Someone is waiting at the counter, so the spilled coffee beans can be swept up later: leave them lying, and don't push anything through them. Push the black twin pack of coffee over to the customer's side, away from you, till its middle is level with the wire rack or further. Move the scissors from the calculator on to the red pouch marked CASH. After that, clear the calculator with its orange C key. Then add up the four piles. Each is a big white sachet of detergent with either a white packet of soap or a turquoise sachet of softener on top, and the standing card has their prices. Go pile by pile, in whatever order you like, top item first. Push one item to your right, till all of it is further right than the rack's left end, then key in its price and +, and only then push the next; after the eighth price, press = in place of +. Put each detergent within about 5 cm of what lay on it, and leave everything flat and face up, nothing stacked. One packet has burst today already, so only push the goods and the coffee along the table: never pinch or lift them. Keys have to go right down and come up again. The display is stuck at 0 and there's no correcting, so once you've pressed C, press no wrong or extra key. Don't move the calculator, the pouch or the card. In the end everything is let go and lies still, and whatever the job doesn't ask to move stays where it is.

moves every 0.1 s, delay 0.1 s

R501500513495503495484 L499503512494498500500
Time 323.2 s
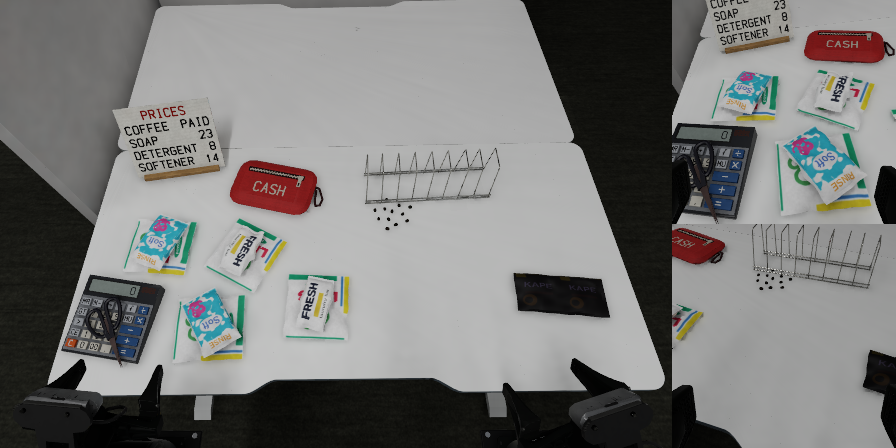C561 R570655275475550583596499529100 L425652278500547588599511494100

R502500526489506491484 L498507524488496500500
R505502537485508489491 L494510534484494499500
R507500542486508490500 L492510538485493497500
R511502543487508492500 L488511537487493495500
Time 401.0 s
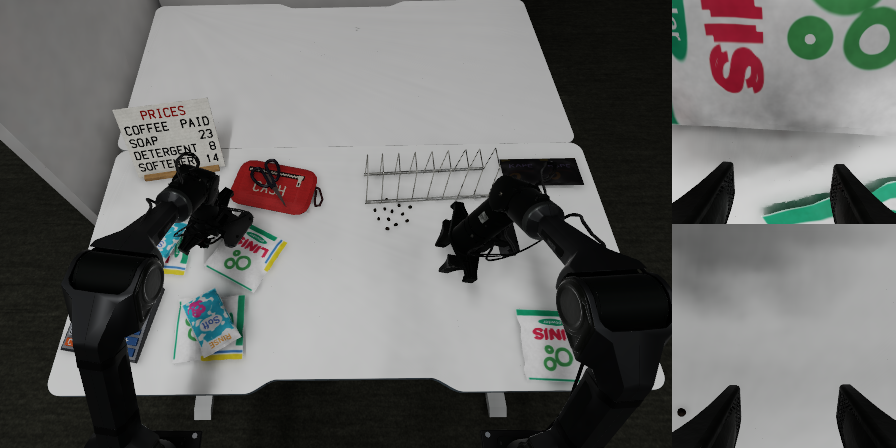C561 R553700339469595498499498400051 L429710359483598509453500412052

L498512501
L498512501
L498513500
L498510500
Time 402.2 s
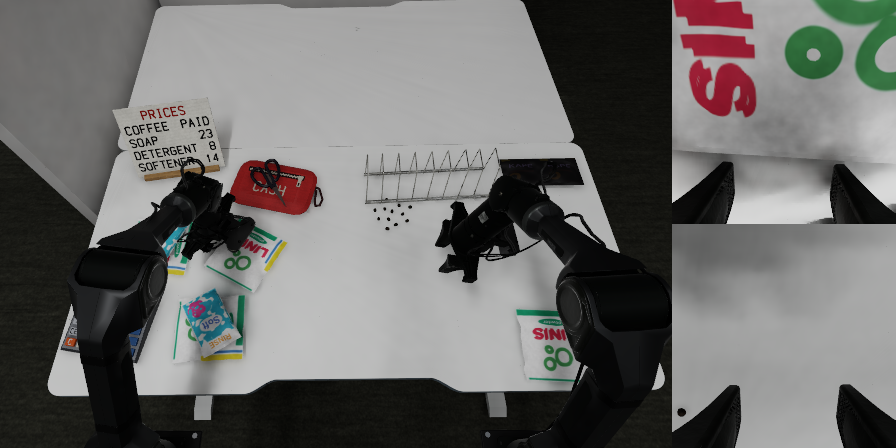C561 R553700339469595498499498400051 L429715359483598510453500412052

hold
L500502500
L500504500
L500503500
L500502500
L500502500
L500502500
L500503500
L500502500
L500502500
L500502500
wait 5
L504500498
L509499496
L513499493
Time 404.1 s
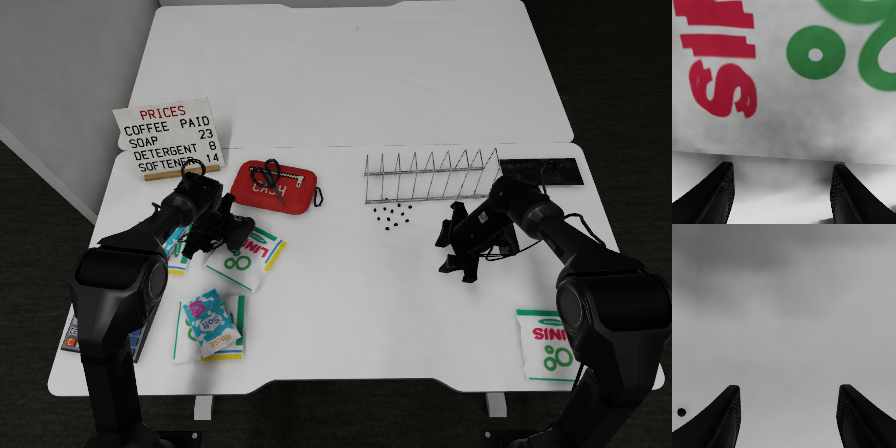C561 R553700339469595498499498400051 L429715359482598510452500412052

L517499490
L521499486499496499500
L523499484499492499500
L526499481499489499500
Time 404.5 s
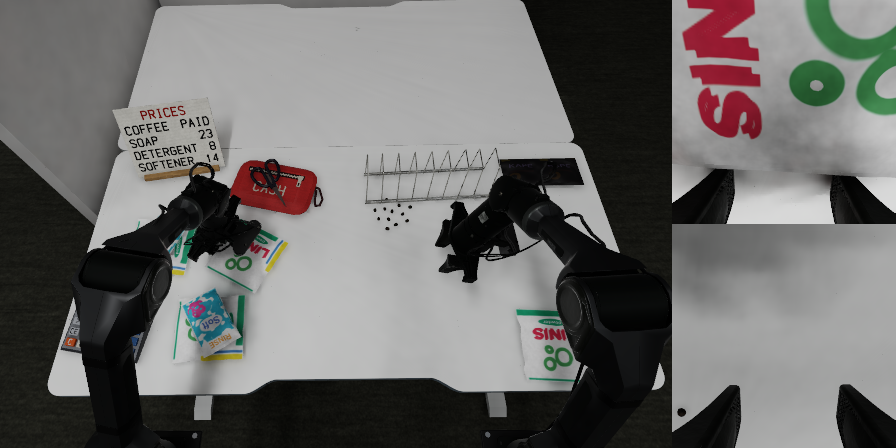C561 R553700339469595498499498400051 L433715358481598511453501412052

L529499478498487499500
L532499476498486499500
L533499475498485499500
L534499474497485499500
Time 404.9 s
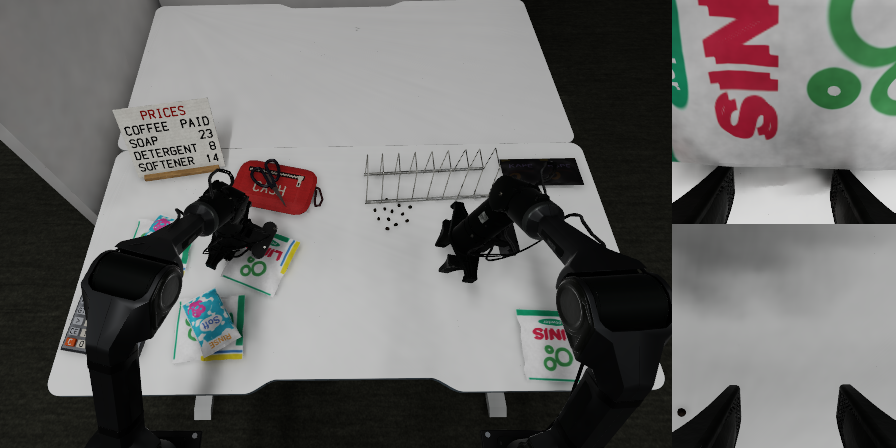C561 R553700339469595498499498400051 L441715354480597511463503407052

L500500500500500500500
L500500500
L496500501499504500500
L496500499
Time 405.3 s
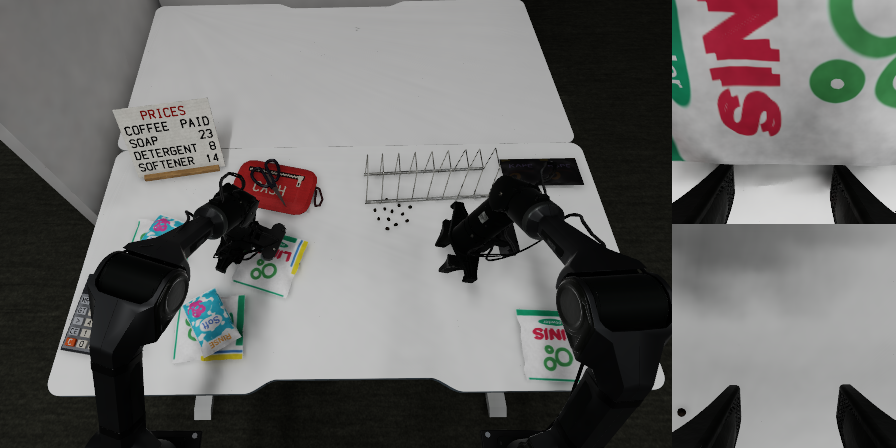C561 R553700339469595498499498400051 L444715353480597511465503406052

L497500499
L497500499
L497499499
L499497500
L500496500500500500500
L500496500
L500497500
L499497500
L499497500
L499497500
L500497500
L500497500
L500497500
L500497501
L500497501
L500498501
L500498501
L500498501
L500498501
L500498501
L500498501
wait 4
R500499500
hold
hold
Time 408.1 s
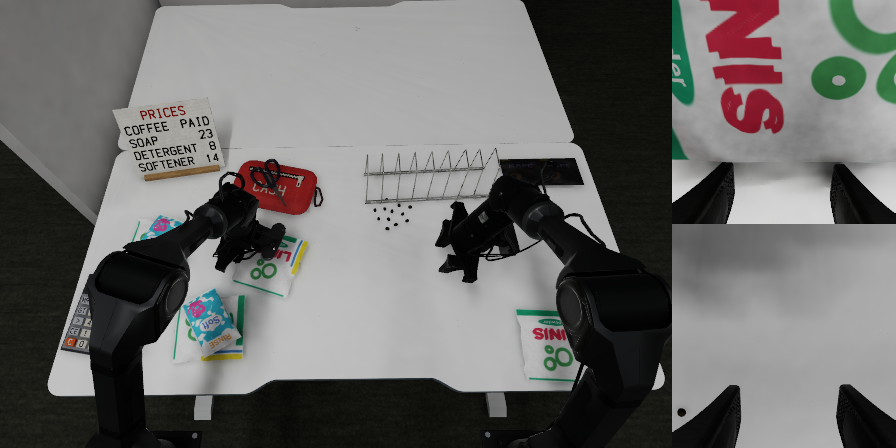C561 R553700339469595498499498400051 L444715353480597511464504407052

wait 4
L503502498497496498500
L505504497495492495500
L511505494495491496500
L515508490496493497500
L521509487497493499500
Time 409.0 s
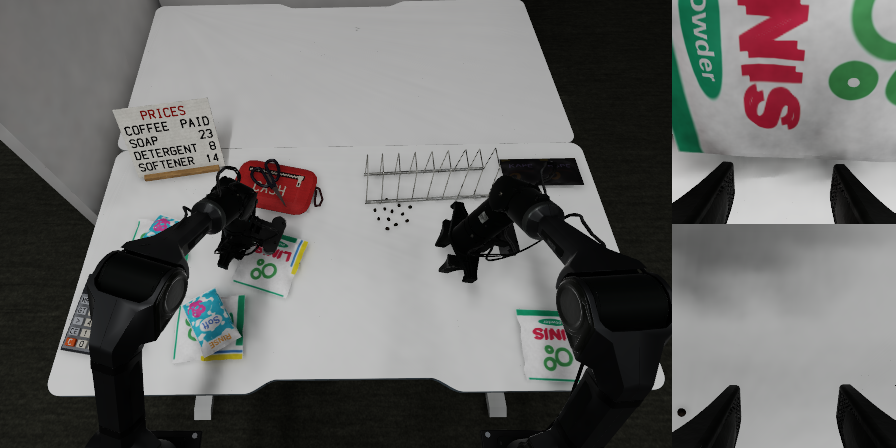C561 R553700339469595498499498400051 L446713354483598509470503405052

L527508486497493500500
L533508484497492499500
L537509483497491499500
L538509483498491499500
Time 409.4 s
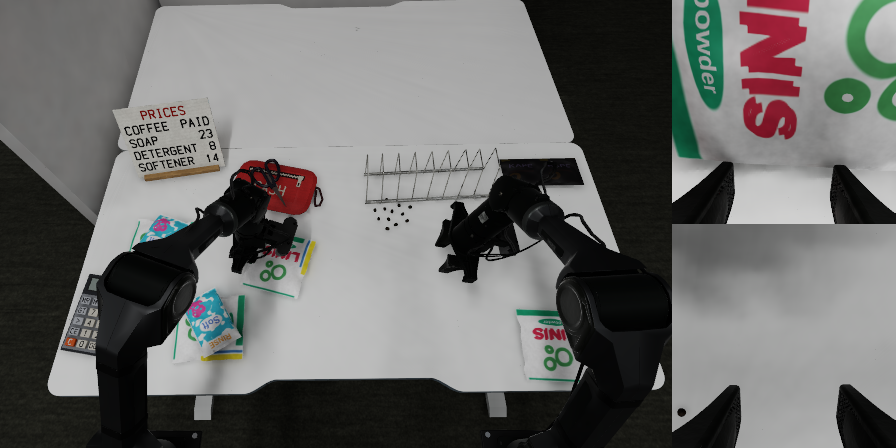C561 R553700339469595498499498400051 L453713351483598507478503403052

L539509483497491499500
L540510484497491498500
L540510484497492496500
L542510485497492495500
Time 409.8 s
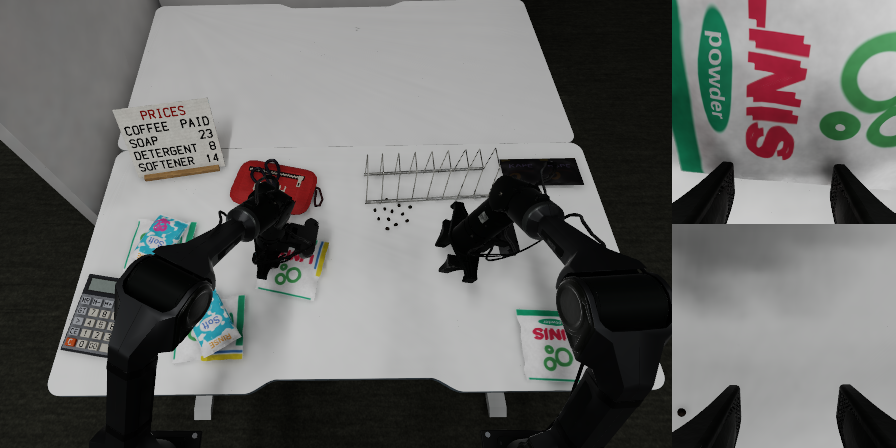C561 R553700339469595498499498400051 L464712347484599506486503401052

L543511486497493494500
L543511487497494494500
L543512488497495494500
L537512489497495495500
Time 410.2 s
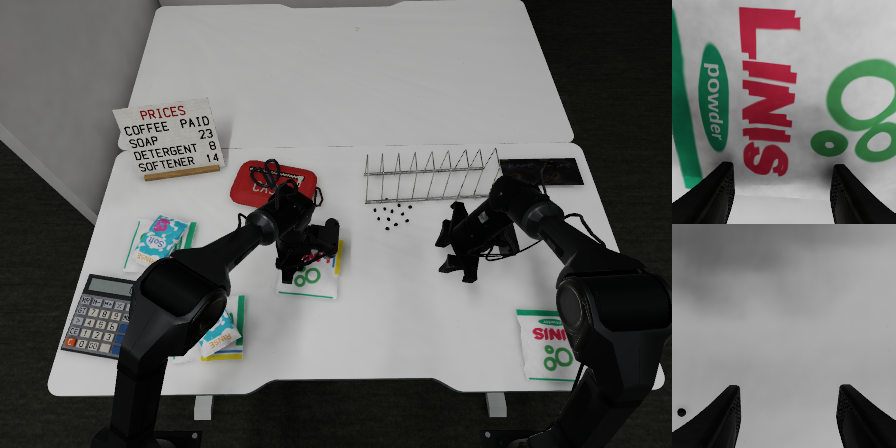C561 R553700339469595498499498400051 L477712345490599504493504400052

L531512489497496496500
L523512490497497497500
L519512491497498498500
L510510492497498499500
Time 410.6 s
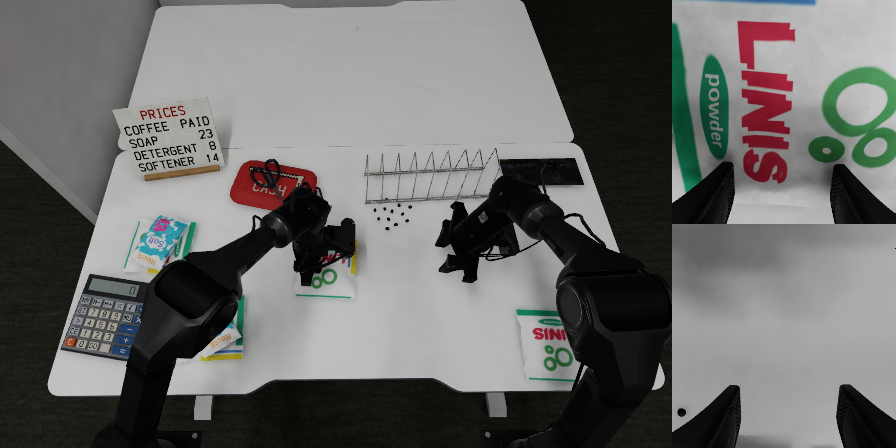C561 R553700339469595498499498400051 L485712343494600504496504400052

L503509492497499499500
L493498493497499500500
L486487493
R487500500 L483476493
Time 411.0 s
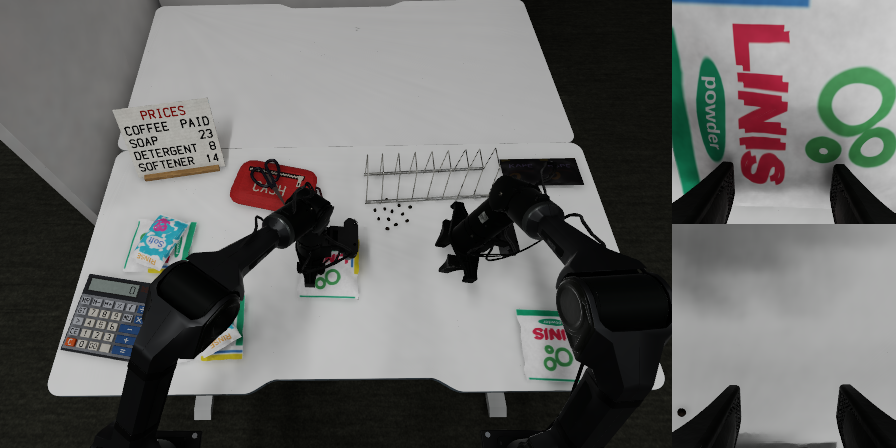C561 R553700339469595498499498400051 L486712342495600503497503400052

R473501500500500501500 L482468496
R461502499500500502500 L474476492500496501500
R454502500501500503500 L466487488502492502500
R452503500500500503500 L459497486503489502500
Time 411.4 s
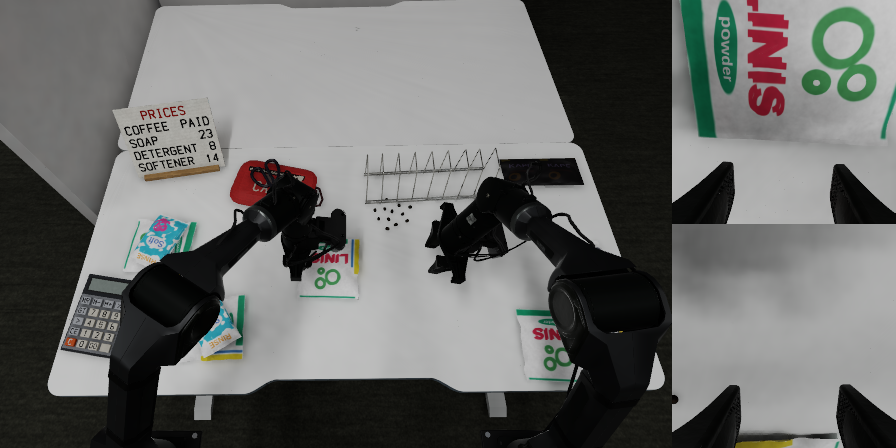C561 R546700338469595498499498400051 L479702341495600502500502400052

R452504500500500503500 L458500489505487503500
R452504500500500503500 L458499492507487503500
R452504500500501503500 L458498492507487503500
R452503500500501503500 L458498492506487503500
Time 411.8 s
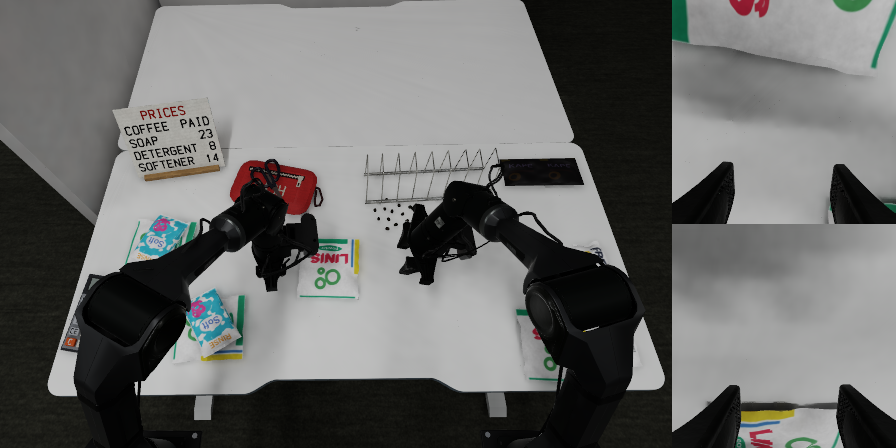C561 R532701339466594499499499400051 L465700337491600504513506401052

R452503500500501503500 L457499492505487504500
R453504500500500503500 L457499491505487505500
R452504499500500503500 L457498491504487505500
R452504499500500503500 L457499490504487505500
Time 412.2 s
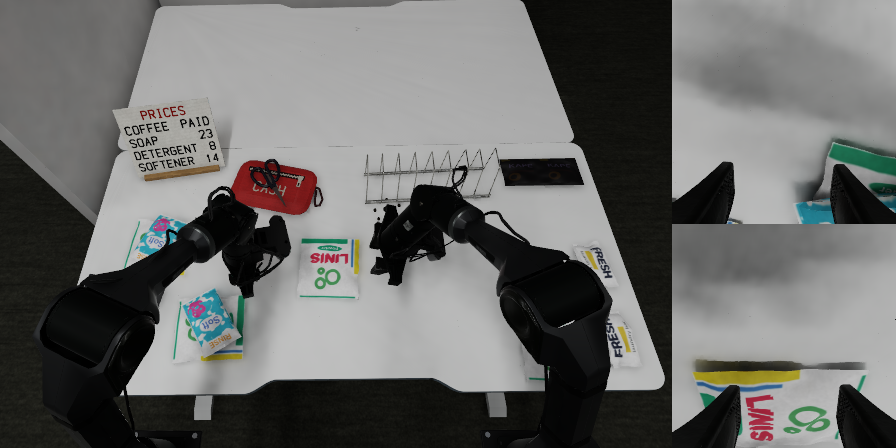C561 R517702339464593500499499400051 L451699334486599507527511404052

R452503498500500503500 L457499491503487505500
R452503498500501503500 L457500490503487505500
R452503498500501503500 L457500490503487505500
R452504498499500503500 L457501490503487505500
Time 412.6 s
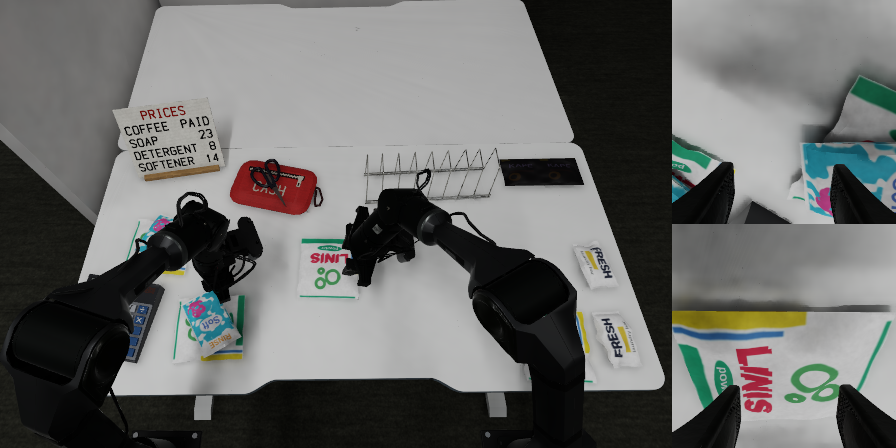C561 R503703339462592500499500400051 L437697330479598507541515410052

R452504498499500503500 L457502490503487505500
R453504498499500503500 L457503490503488505500
R454504496 L457503489503488505500
R469504495 L457504489503488505500
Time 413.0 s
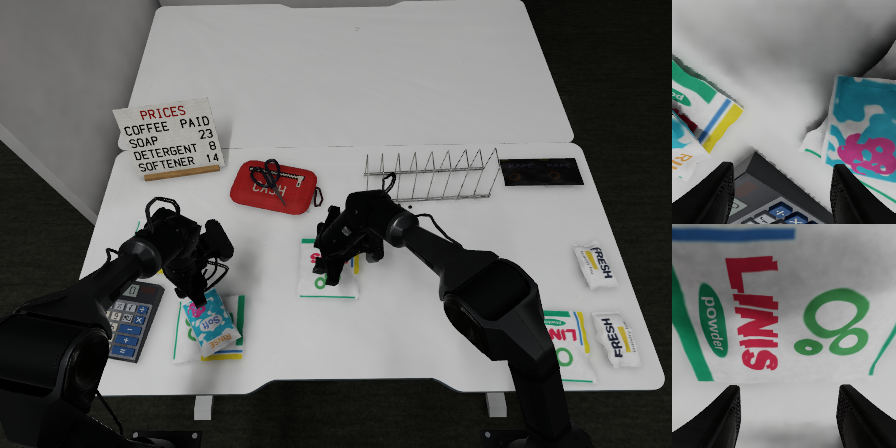C561 R487704341458591502497501400051 L422697327473596506553520418052

R485503494 L457504489503488505500
R496503495 L457505490503488505500
R500503497 L457506490503488505500
R500502497 L458506490503488505500
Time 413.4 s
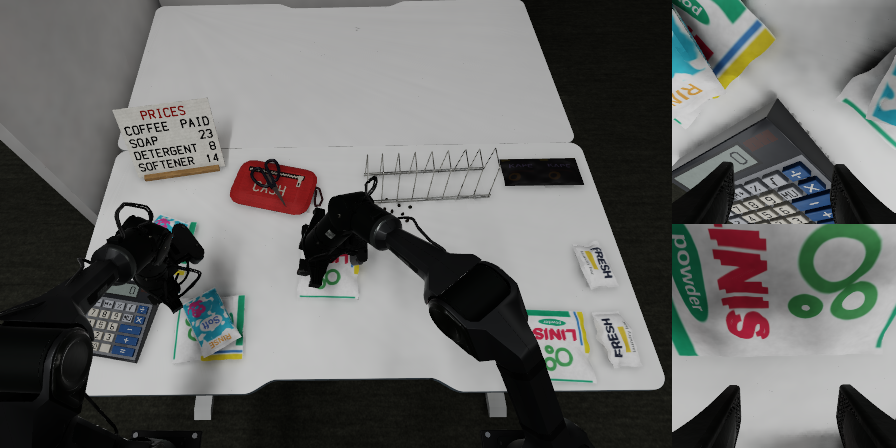C561 R481704340457590502497500400051 L408697324467594504563525427052

R500502497 L458506489502488505500
R500502498 L458506489501488505500
R500502499 L458507488500488504500
L461509489499489503500
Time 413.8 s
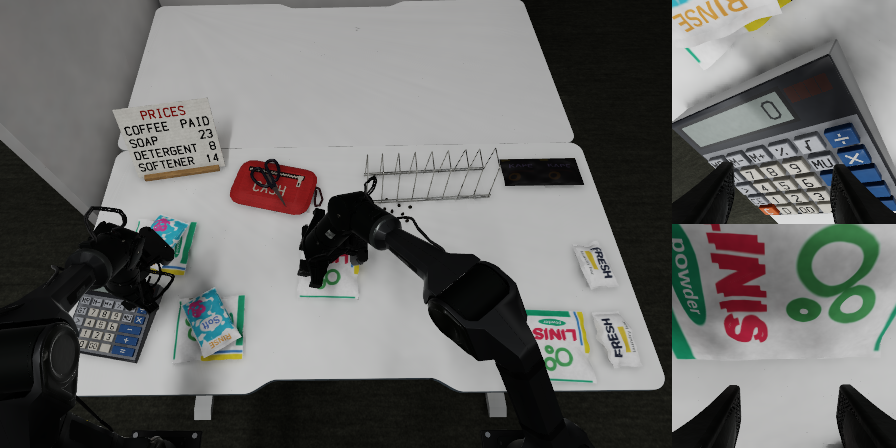C561 R481705340458591501498500400051 L394698321462592501572531438052

L466510490499491502500
L472509494499493502500
L482507498500496502500
L486507500500496501500
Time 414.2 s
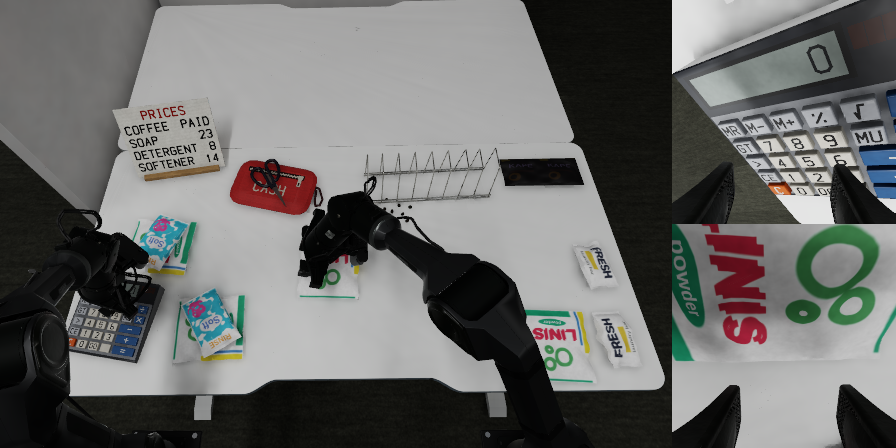C561 R481705340458591500498499400051 L383699317459591495578532446052

L487507500500497501500
L486507500500497501500
L488506499500497501500
L489506500
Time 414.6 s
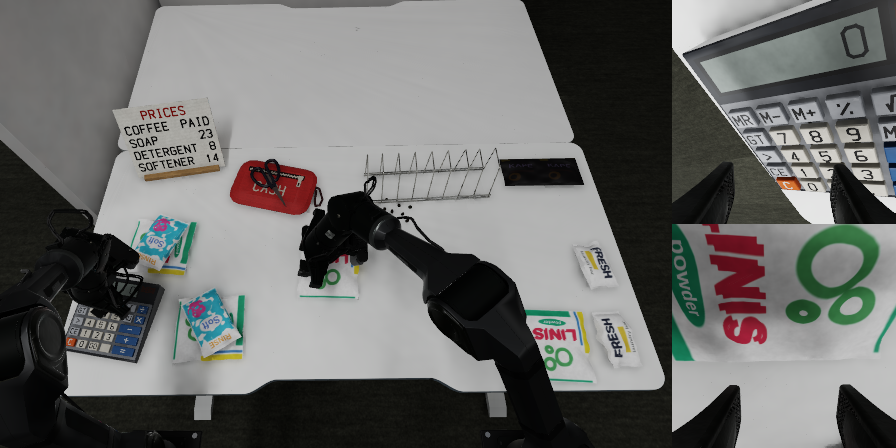C561 R481705340458591500498499400051 L379699316459591493580532449052

L490506500500498500500
L491507500499498500500
L491507500
L494506501
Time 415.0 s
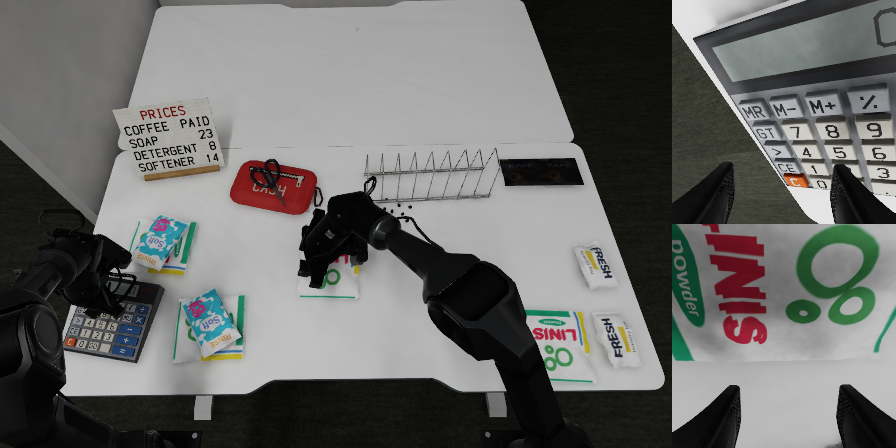C561 R481705340458591500498499400051 L375699315459591492581533452052

L496506502
L498506502
L499506502
L500506502
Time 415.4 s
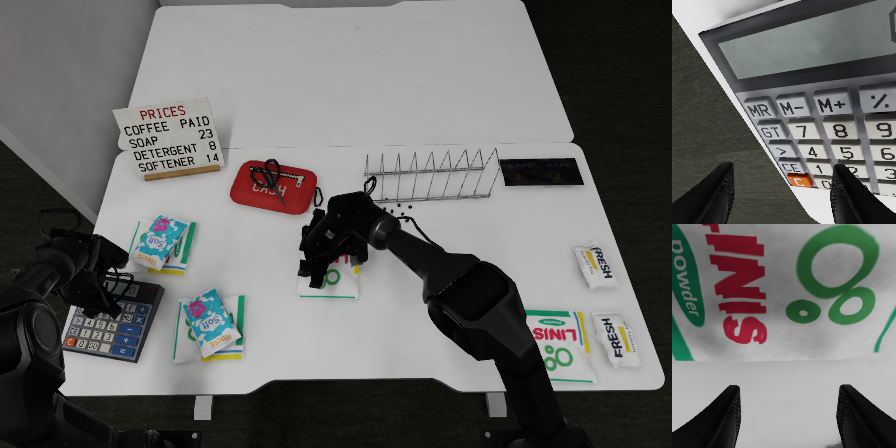C561 R481705340458591500498499400051 L374699315459591492582533453052

L500506502
L500505501
L500503501
hold
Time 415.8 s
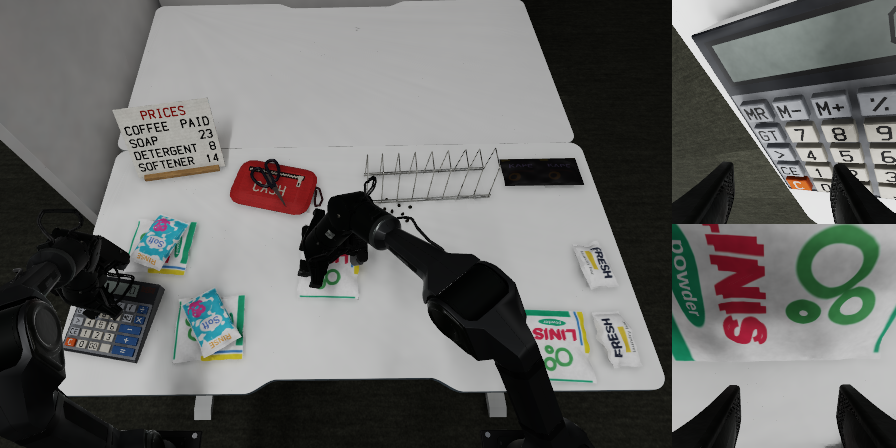C561 R481705340458591500498499400051 L374701315459591491581532452052

hold
hold
hold
R492494501500500503500
R484489501500500505500
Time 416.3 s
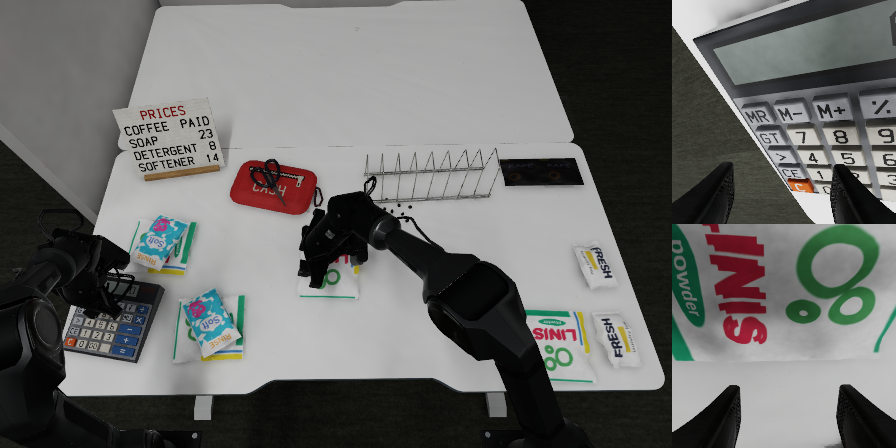C561 R481705340458591500498500400051 L374701316458591491581533451052

R477496502500500506500
R472505500500500507500
R479520498499499505500
R488529497499500503500
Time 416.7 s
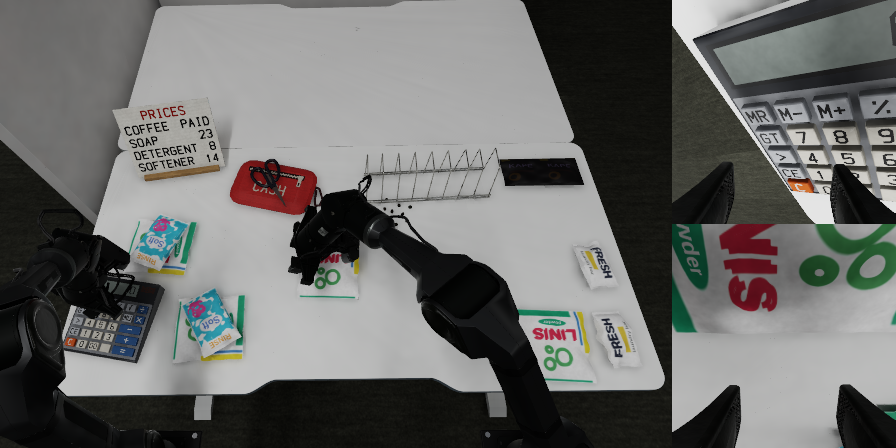C561 R476705341454589501498500400051 L374701316458591491581533451052

R494528500
R496524501
R498517500
R499512499
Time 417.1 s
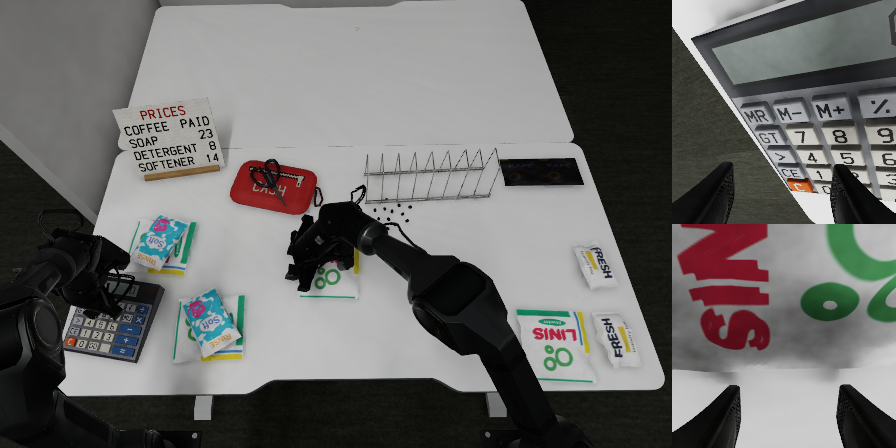C561 R474713341453588500498499400051 L374701316459591491581532451052

R504507499500500500500
R510504499500500499500
R515504499500501498500
R519504498499501497500
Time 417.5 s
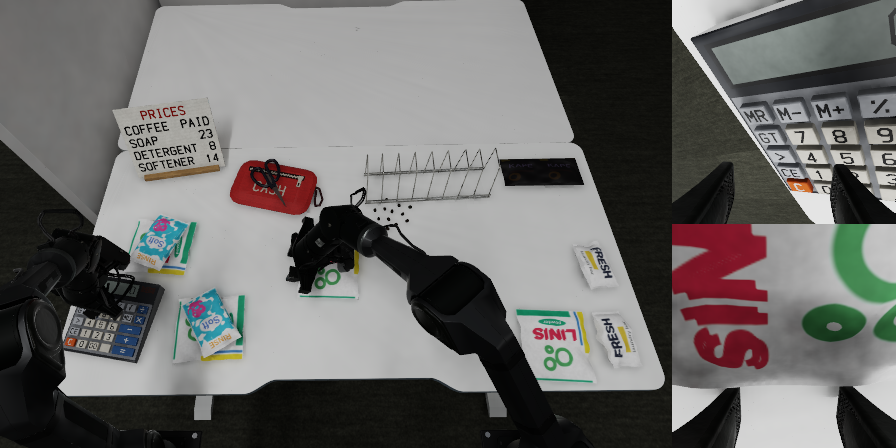C561 R474714340453588500499500400051 L374701316459591491581532451052

R525504500499503496500
R529504502500504495500
R534504502500504494500
R537504503500504494500
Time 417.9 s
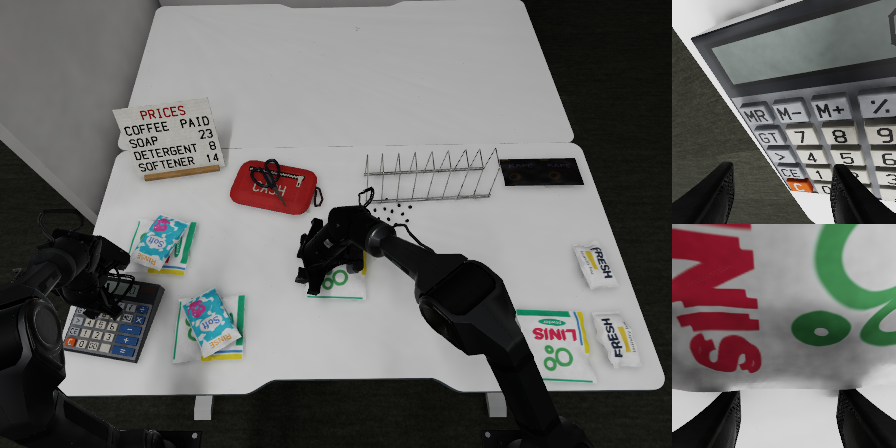C561 R480714340455590501497499400051 L374701316459591491581532451052

R540504502500503494500
R542503501500503494500
R543503500500501495500
R543503499500500495500
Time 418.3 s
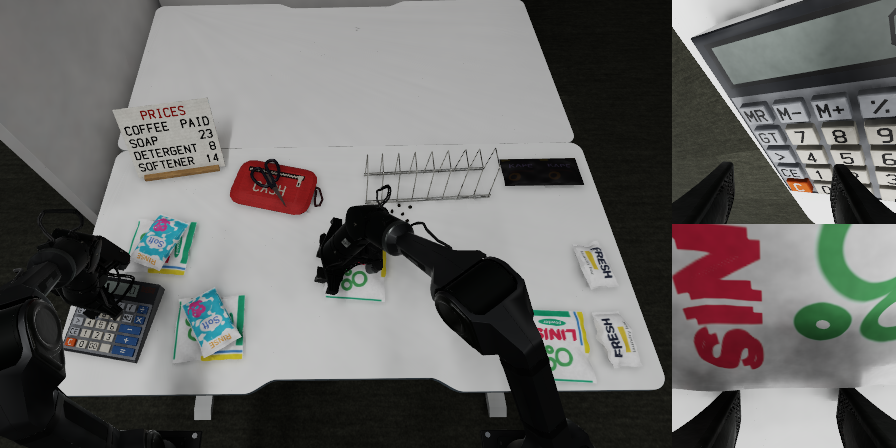C561 R491714340461592501494499400051 L374701316459591491581532451052

R544503498501498497500
R544502498501498498500
R544502498
R544502499500498499500
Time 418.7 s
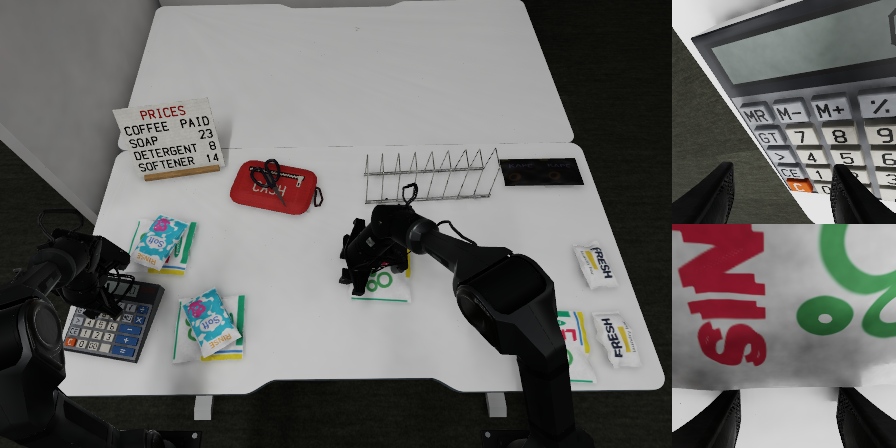C561 R505715339464593501496499400051 L374701316459591491581532451052

R544502498
R545502498500498500500
R546501498
R546501498
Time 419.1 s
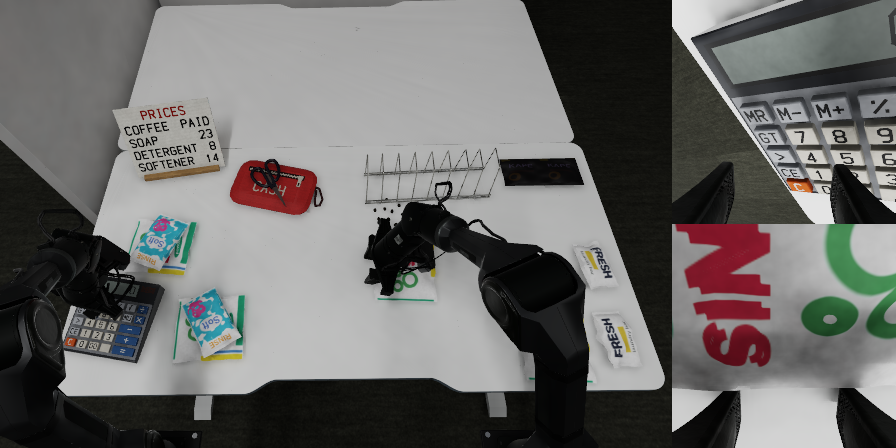C561 R518715339464593500498499400051 L374701316459591491581532451052

R546501499500499500500
R546501498
R546501497
R546501496500498501500
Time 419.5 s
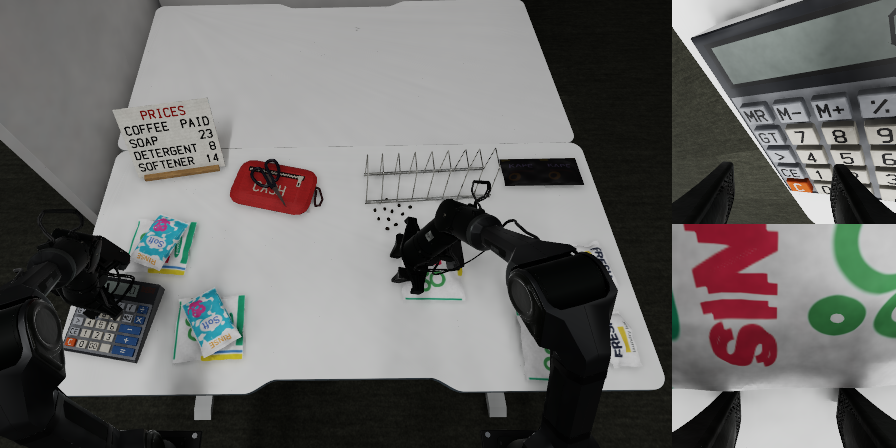C561 R533715339464593501499500400051 L374701316459591491581532451052

R545501496
R545501496
R545501496
R545501496
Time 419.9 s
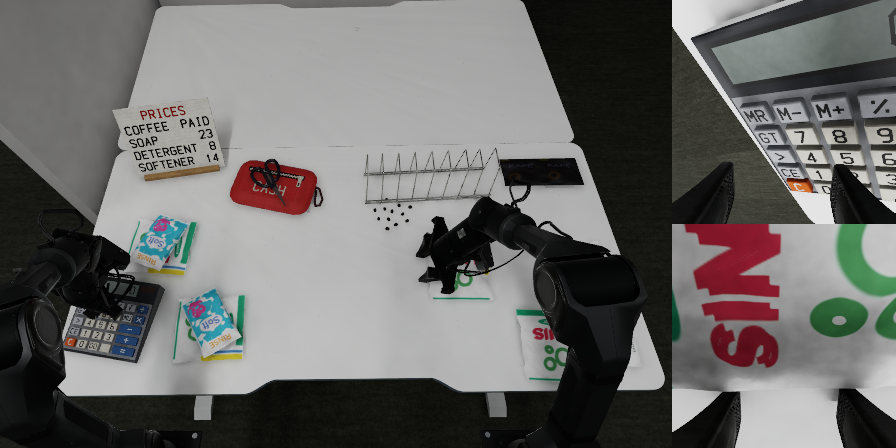C561 R547715340463593501500501400051 L374701316459591491581532451052

R546500496
R545500496
R545500496
R545500496499499499500
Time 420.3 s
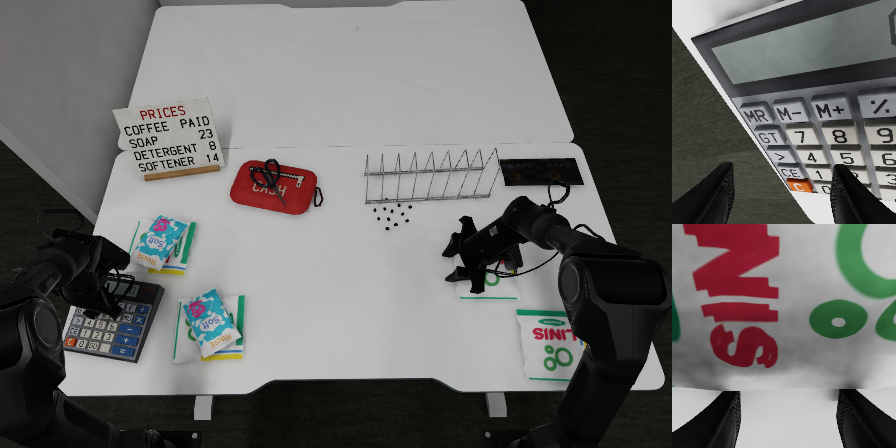C561 R561715339462592501499501400051 L374701316459591491581532451052

R545500498
R545500500
R543501499500500500500
R540502498
